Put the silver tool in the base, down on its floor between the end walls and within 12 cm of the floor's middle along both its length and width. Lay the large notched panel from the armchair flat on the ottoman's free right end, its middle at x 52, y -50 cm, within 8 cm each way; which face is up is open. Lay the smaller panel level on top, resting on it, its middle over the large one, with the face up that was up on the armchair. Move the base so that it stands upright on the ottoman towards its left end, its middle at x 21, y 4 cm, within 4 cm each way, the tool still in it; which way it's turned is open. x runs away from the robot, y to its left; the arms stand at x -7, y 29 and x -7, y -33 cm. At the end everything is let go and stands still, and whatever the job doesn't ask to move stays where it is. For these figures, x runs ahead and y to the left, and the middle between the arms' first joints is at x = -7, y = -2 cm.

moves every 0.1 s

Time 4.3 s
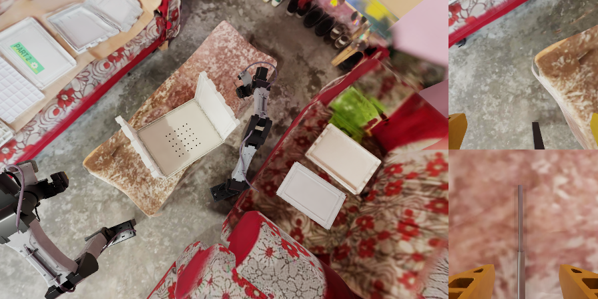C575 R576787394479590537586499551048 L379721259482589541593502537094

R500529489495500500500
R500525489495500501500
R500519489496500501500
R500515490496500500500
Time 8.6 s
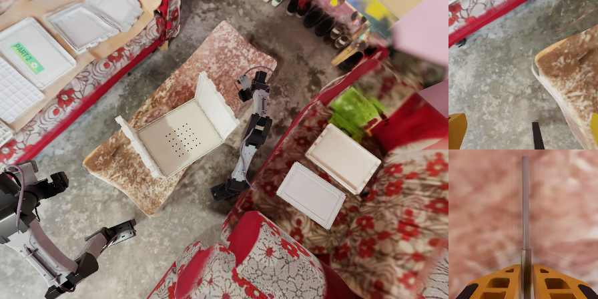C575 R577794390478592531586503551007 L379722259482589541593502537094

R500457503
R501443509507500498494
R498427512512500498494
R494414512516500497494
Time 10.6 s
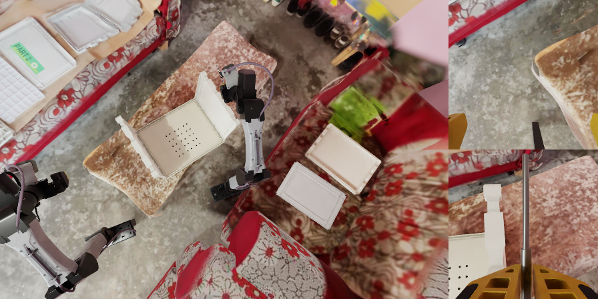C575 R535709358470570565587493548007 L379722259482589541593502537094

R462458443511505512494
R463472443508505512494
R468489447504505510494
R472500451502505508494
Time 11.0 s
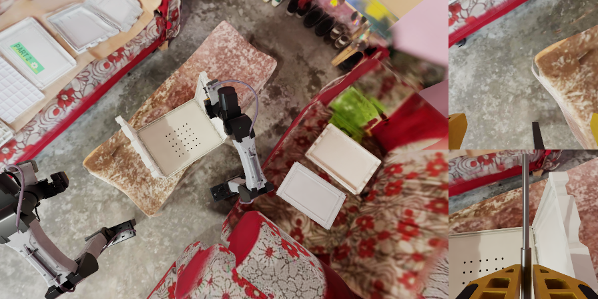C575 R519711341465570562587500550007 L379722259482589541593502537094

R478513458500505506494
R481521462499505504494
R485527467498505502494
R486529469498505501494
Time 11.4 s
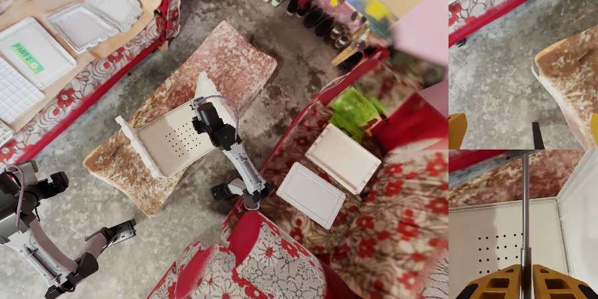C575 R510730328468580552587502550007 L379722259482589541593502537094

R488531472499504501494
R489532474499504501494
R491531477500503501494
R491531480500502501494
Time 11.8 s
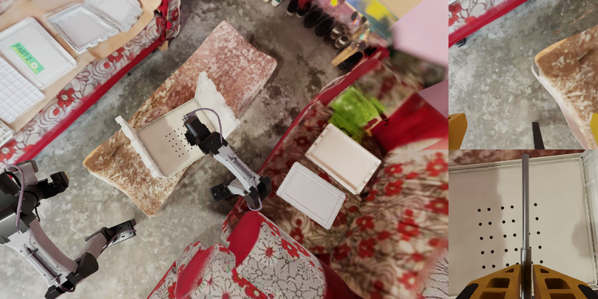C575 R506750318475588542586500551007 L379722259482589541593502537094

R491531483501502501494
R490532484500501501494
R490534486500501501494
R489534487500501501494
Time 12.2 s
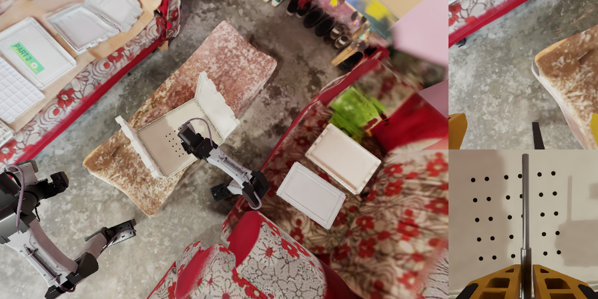C575 R504769311480592534585499552007 L379722259482589541593502537094

R490530490501501502494
R490526493501501503494
R491518498503502504494
R490513501504502505494
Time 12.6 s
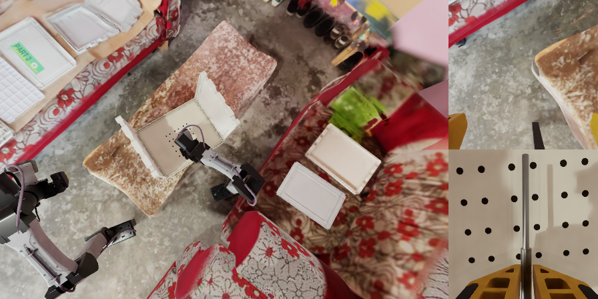C575 R504784306485594529585498552007 L379722259482589541593502537094

R491508504505501506494
R492506505506501507494
R492505506506501507494
R492504506506501506494
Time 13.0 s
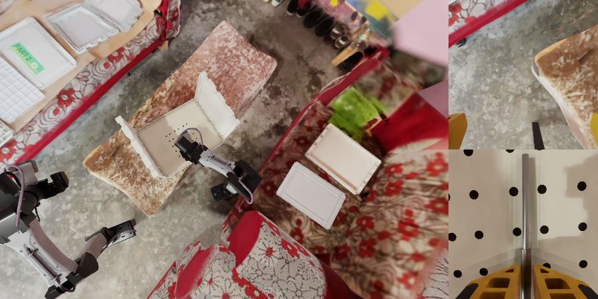C575 R503791306484594530585498552007 L379722259482589541593502537094

R491499507506501506494
R493498505504501505494
R494498503504501504494
R495498503503501504494
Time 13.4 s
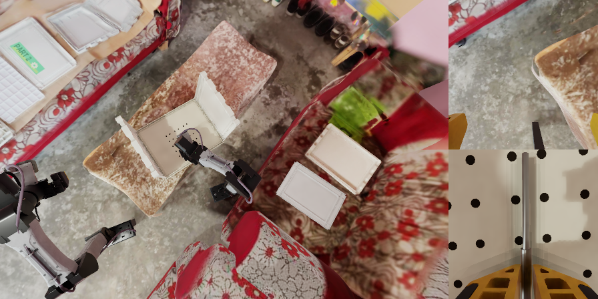C575 R502792307483593532586498552007 L379722259482589541593502537094

R496498502503501504494
R496498502503501504494
R496498502503501504494
R496498502502501503494
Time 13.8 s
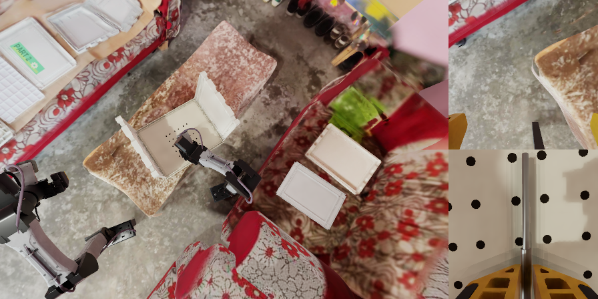C575 R502792307482593532586498552007 L379722259482589541593502537094

R496498502502501503494
R496498502503501503494
R496497502503501504494
R496497502502501503494
R496498502502501503494
R496497502502501504494
R496497502502500504494
R496497502502500504508 L497485495504497502500
R496497502502501503500 L494470490508495503500
R496497502502500504514 L491450483514491506500
R496497502502500504510 L492436479519490508500
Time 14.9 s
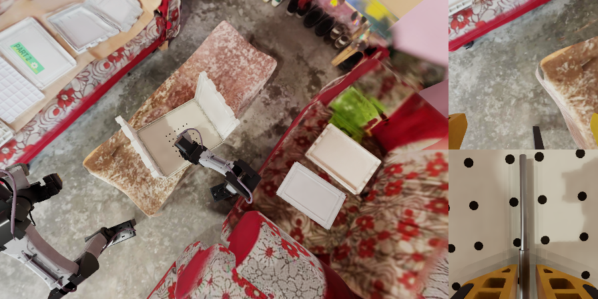C575 R503792307483593533586497551015 L376714256476586545590503543094

R496497501502500504517 L498442480518491507500
R495497500501500504512 L502453484515494505500
R494481499501500504510 L504474491509497502500
R494465498500499505500 L504487497506499500500
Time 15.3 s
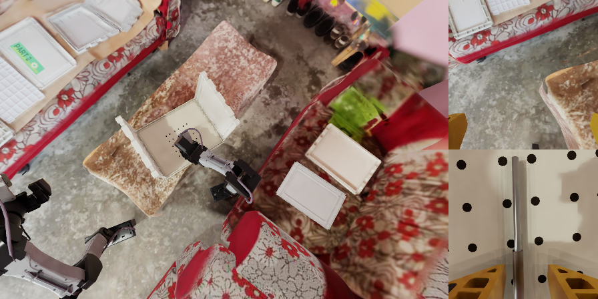C575 R504791307486593533586495551031 L375702251467578553587503550094

R492441504502497507500 L504493499504500500500
R486418515508496512500 L504493498503500500500
R478395530515494518500 L504493498503500500500
R482387536518492518500 L504493498503500500500
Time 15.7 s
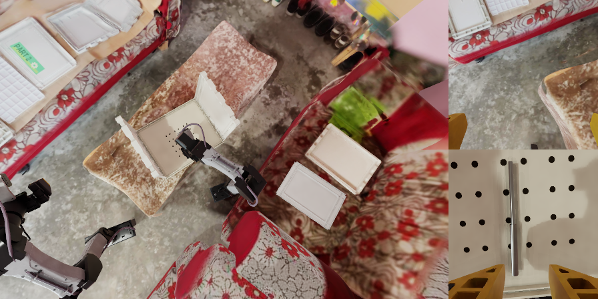C575 R506775308487595530584495553032 L375702252468578554587502550094

R491388535518491516507 L503493498503500500500
R496389533518489515507 L503494498
R502389531519489515509 L502496499
R507388530521490515506 L501498500
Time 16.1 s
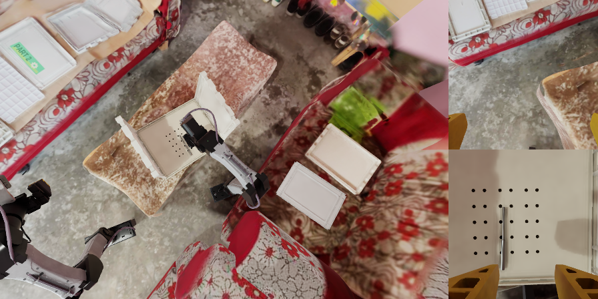C575 R508750318480591537582495558042 L376700251467576556587501550094

R516393529521491515510
R523398529520493514508
R535411530517495513514
R540422533515496513510
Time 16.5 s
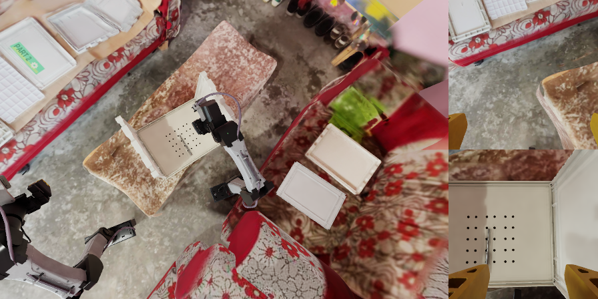C575 R516728328473585545582495557056 L376699251467576556587501550094

R546441535511498511515
R548452535509498510511
R536458526509497509509
R527463520511497506505
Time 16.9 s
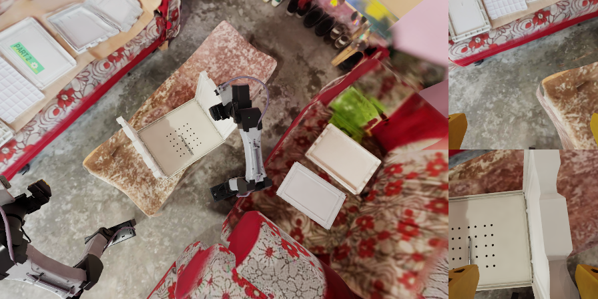C575 R536720342470584546586502551074 L376700251467576556587500550094

R510467508511495505500
R499465500512495505500
R496464496513496504500
R497466496513497504500
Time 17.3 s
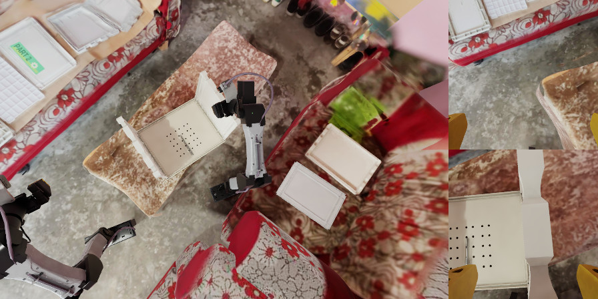C575 R537720344468584545585504553075 L376700251468576556587500550094

R498467496512497503500
R498467496512498503500
R499469496512498503500
R500476496509499502500
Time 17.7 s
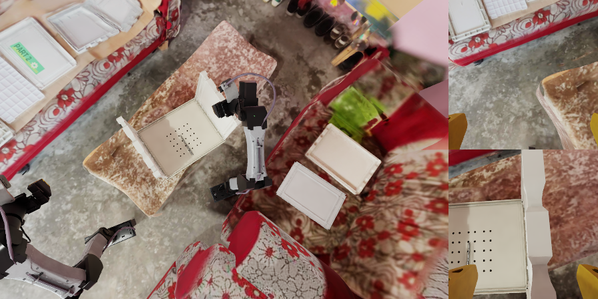C575 R537714343465579550583502555075 L376700251468576556587500550094

R500485497505500501500
R500495500
R500502501
R500503501
R500503501
R500503501
R500503501
R500503501
R500503501
R500503501
R500503501
R501503501
R500506503
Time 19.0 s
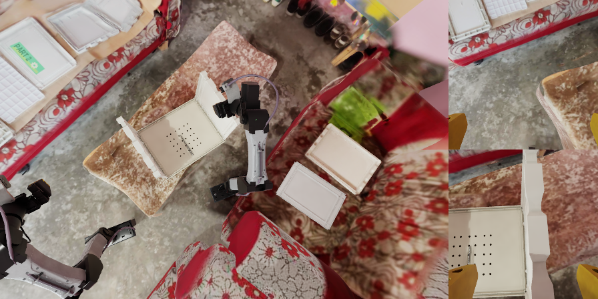C575 R537711343464577553583501555075 L376700251468576556587500550094

R500510504498500499500
R498520508496500498500
R497531511494500497500
R496539514492500495500
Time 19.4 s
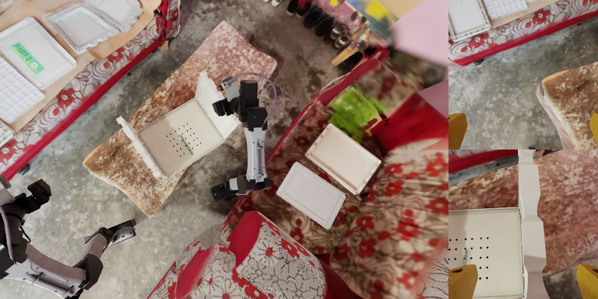C575 R537713346465577553583500555075 L376700251468576556587500550094

R495541514491500495500
R494540514491500495500
R495539513492500495500
R495533510493500496489
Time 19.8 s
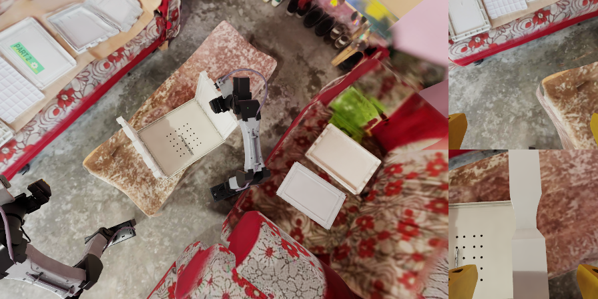C575 R535725352468583547583501556073 L376700251468576556587500550094

R497527506494500496489
R498517502496500497475
R499512500497500498480
R499509499498500499490
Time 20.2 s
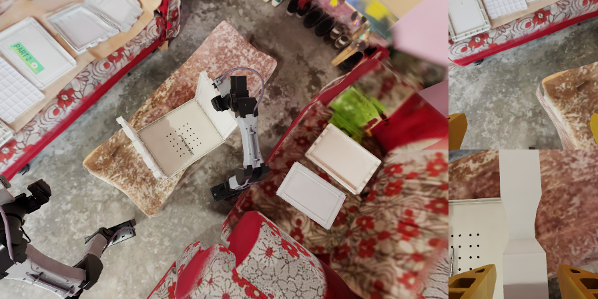C575 R534729353470584545583500555046 L376700251468576556587500550094

R499509499
R499509498497500499500
R499509497497500499500
R498507498498500499481
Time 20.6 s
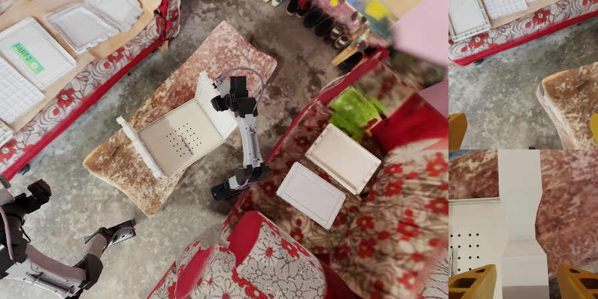C575 R534729353470584545583500555045 L376700251468576556587500550094

R499506498498500499481
R499503499499500499491
hold
hold
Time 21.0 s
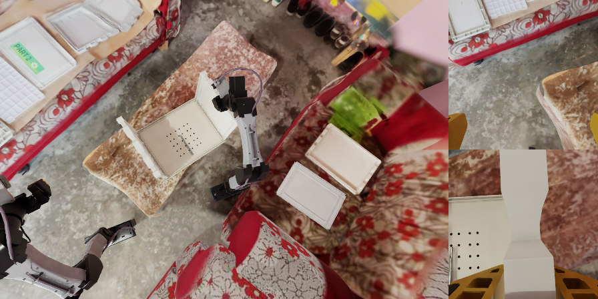C575 R534731353471585543583500555027 L376700251468576556587500550094

hold
R500501500500500500482
R500501500500499500482
R500500500500500500492
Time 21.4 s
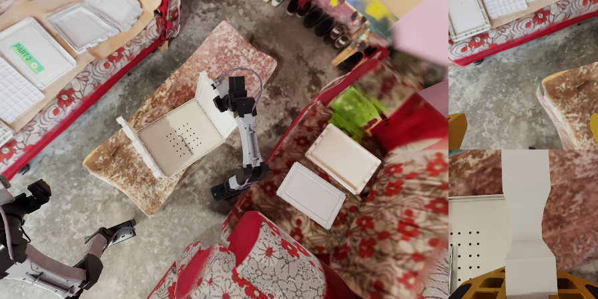C575 R534731353471585543583500556014 L376700251468576556587500550094

R501500500500500500495
R501500500500500500495
R501500500500500500495
R501500500500500500487
R501499500
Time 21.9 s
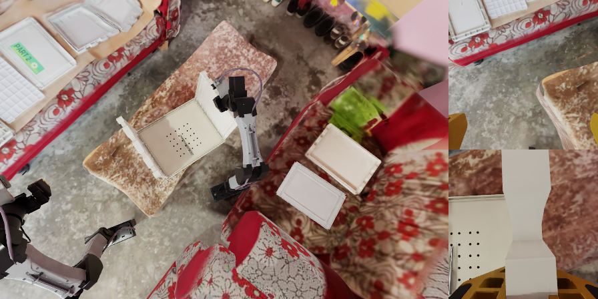C575 R534731353471585543583500556014 L376700251468576556587500550094

R501493500498500502490
R500486500497500504490
R494480497497500506490
R489476496499501507490
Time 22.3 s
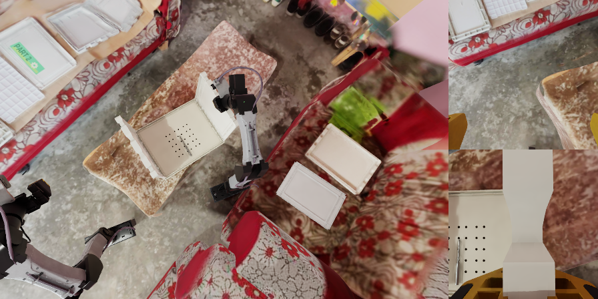C575 R533731351468588537582506557013 L376700251468576556587500550094

R480474489502502506490
R471474480503502506490
R459475469503502507490
R453476460503501507490
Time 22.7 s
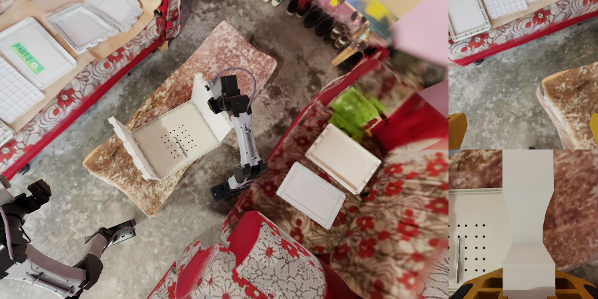C575 R526730347471588536583505556013 L376700251468576556587500550094

R452477456503501508490
R453479456503501508490
R453480458503502508490
R454480459503502508490
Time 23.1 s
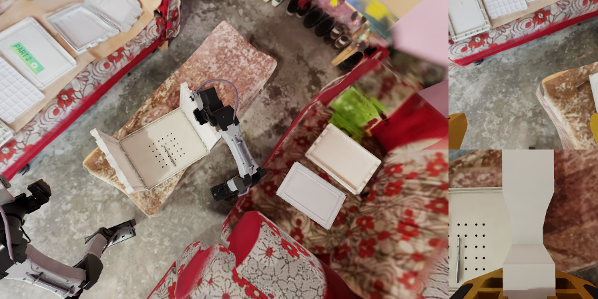C575 R511729334471589536583504556013 L376700251468576556587500550094

R456479460503502508490
R458479461503503508490
R460480462503503508490
R462481463503503508490
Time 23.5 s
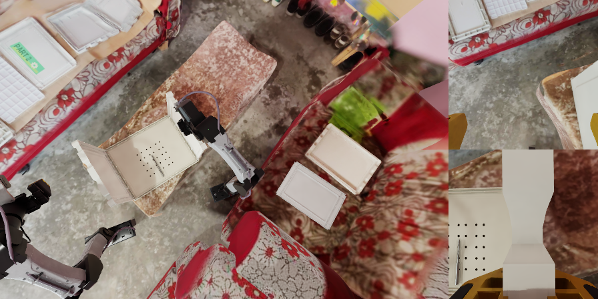C575 R498729324471588536583504556013 L376700251468576556587500550094

R469484470503503508490
R475486476503503507490
R484491486503502507490
R490495492503502506490
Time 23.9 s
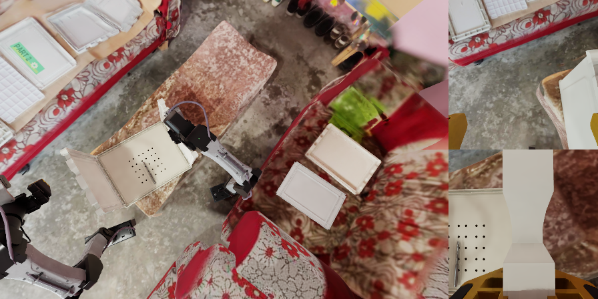C575 R489730315470588537583505556013 L376700251468576556587500550094

R495498496503501505490
R498499497504501504490
R498500497503501503490
R499502497
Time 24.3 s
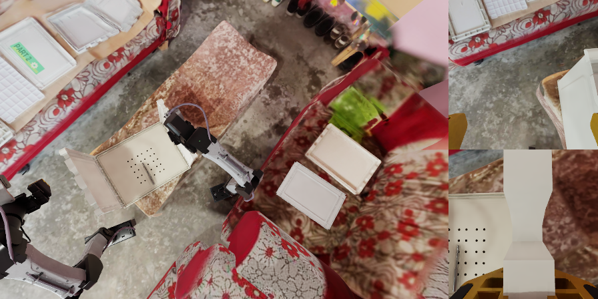C575 R489731315468586540583506555013 L376700251468576556587500550094

R499501497
R498501497
R498501497
R499501497
R499501497
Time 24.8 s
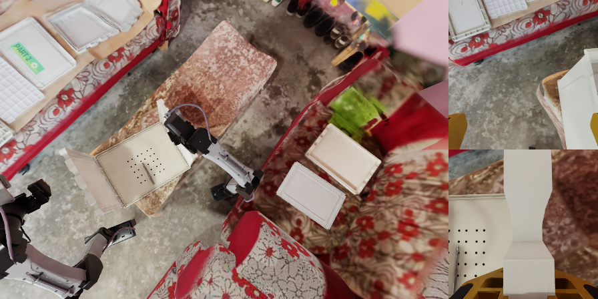C575 R489731315467585541583506555013 L376700251468576556587500550094

R499501497
R499502497
R499501497
R499501497
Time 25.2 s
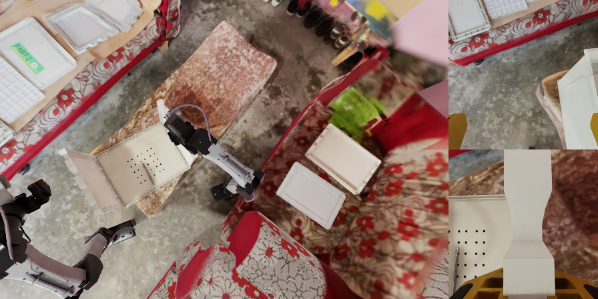C575 R489731315467585541583506555013 L376700251468576556587500550094

R499501497
R499501498
R499501498
R499501498
R499501498
R499501499
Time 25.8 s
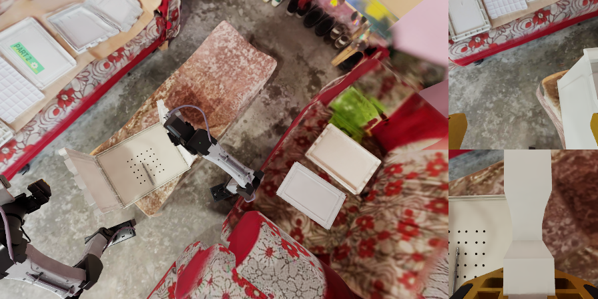C575 R489731315467585541583506555013 L376700251468576556587500550094

hold
hold
R500501500500500500505
hold
R500501500500500499514
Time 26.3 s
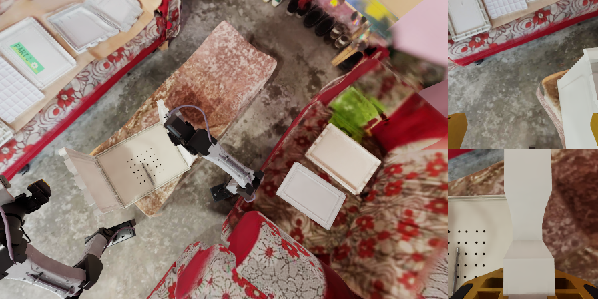C575 R489731315467585541583506555013 L376700251468576556587500550094

R500500500500500499513
R500499501500499499528
R502495503502499500521
R502491503503499500528
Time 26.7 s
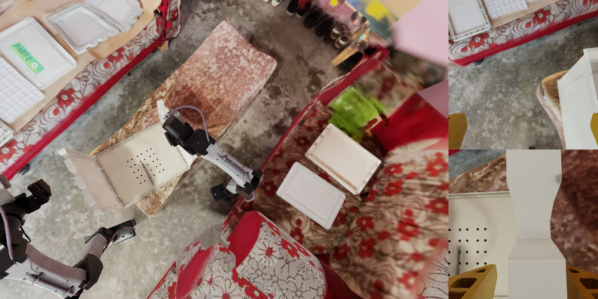C575 R488732314468586540584507554050 L376700251468576556587500550094

R503488503504499500518
R505471501506499501511
R506453500510499502500
R510439503513500504500
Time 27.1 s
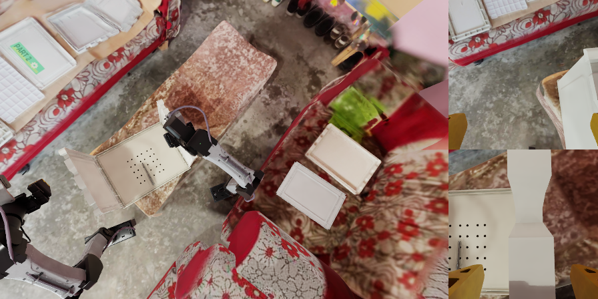C575 R490727312469586540584505554065 L376700251468576556587500550094

R517438506515502504500
R534453513512507501500
R548462519510511500500
R569477527506516499500
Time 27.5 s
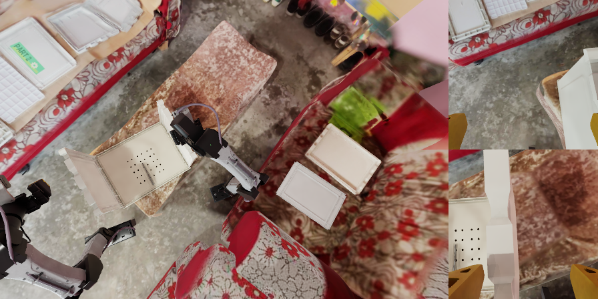C575 R500718315473584546588502548065 L376700251468576556587500550094

R581487531505519499500
R590501529502520498500
R590514525498519497500
R587520524498518497500
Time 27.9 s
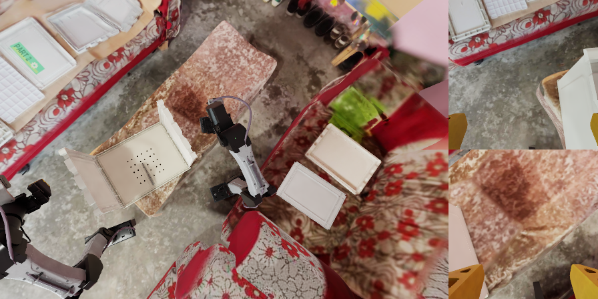C575 R531720326490585551598500519065 L376700251468576556587500550094

R585522523499517497500
R585522518500516498500
R586522516501516498500
R586522512503515498506
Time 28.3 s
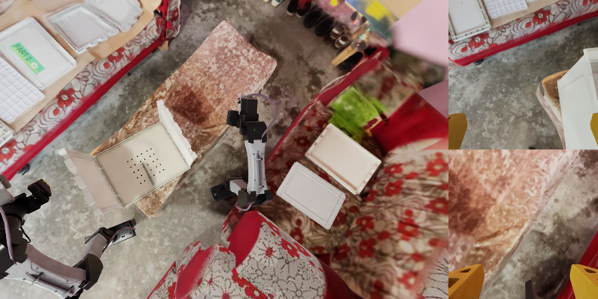C575 R558729334504587550600499494065 L376700251468576556587500550094

R586523510503515498506
R586524507504514498500
R585525507505513498500
R584532505504512497500
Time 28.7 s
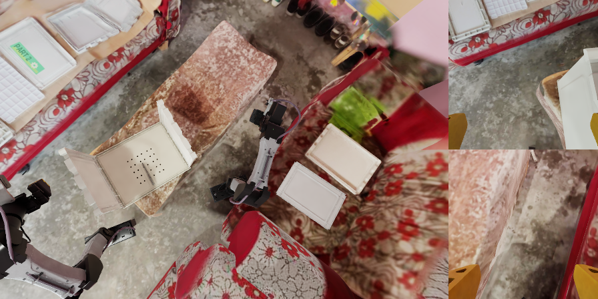C575 R593739338519583553595499467070 L376700251468576556587500550094

R584534503504511497500
R582535500501509495505
R581536497499507493505
R578537495494505489500
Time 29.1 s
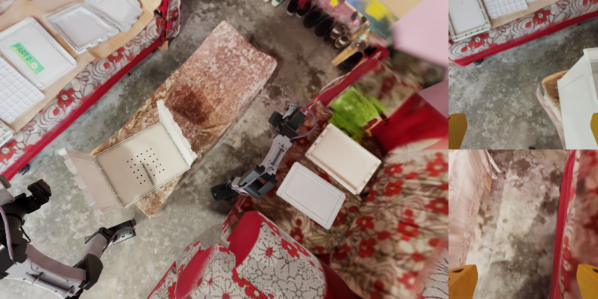C575 R622751339531580551588496453075 L376700251468576556587500550094

R578538493491504486500
R579538491488504484500
R583536488486505481500
R587531488485506479500
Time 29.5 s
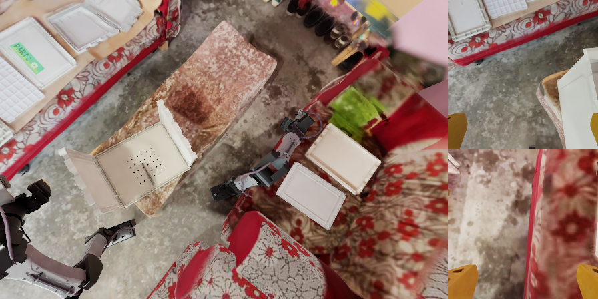C575 R645769337543581541584481449075 L376700251468576556587500550094

R591523490485506477500
R592520490485507477500
R593521488485507477500
R590522486485508478500
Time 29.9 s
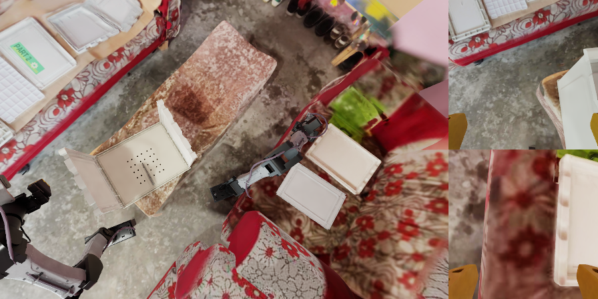C575 R672782337561575528574459447075 L376700251468576556587500550094

R587521486485508479500
R570512487487506483500
R553504489489505486500
R534492492493503489500
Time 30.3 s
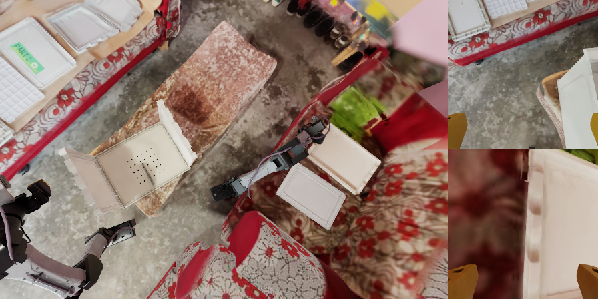C575 R690792334570569516566445449075 L376700251468576556587500550094

R524484496496502491500
R518483496498502493500
R516485497499502494500
R515487496499502494500
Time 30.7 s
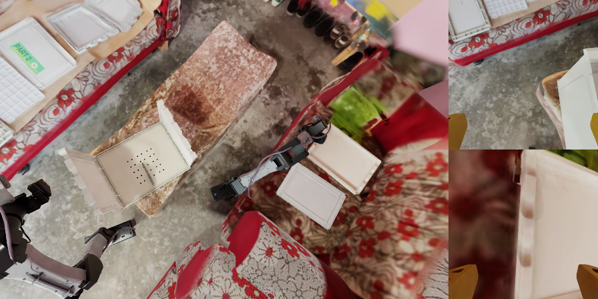C575 R692791334572568515565442450075 L376700251468576556587500550094

R515487496499502495500
R512490496499502496500
R507494497499501497500
R502500498
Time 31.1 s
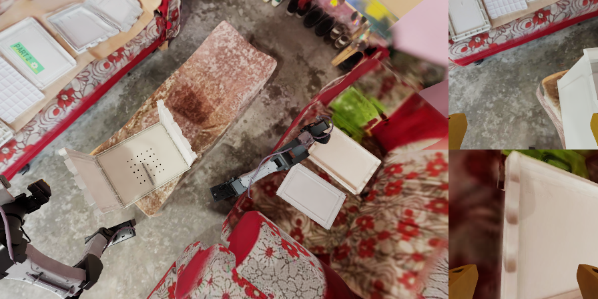C575 R695788333576564513561439449075 L376700251468576556587500550094

hold
R499503500
R499502500
hold
